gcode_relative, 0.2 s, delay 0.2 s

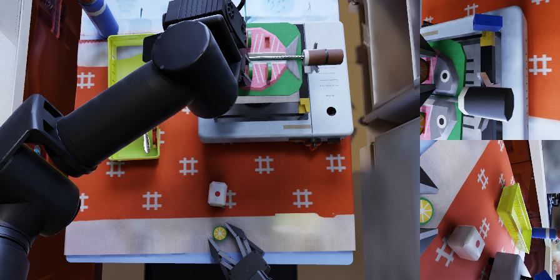R 166 2 17, 71 60 -37, 65 -76 0, 42. L 490 -36 190, 0 -36 -93, 100 1 -1, 33. Camera 230 11 843, 19 2 -98, 1 -100 -2

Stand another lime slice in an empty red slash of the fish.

T1 G91 G1 X0.2 Y0.0 Z-0.9 A0.0 B0.0 C0.0 S0.0
T2 G91 G1 X-0.2 Y0.1 Z-0.4 A-0.1 B-0.3 C0.1 S43.2
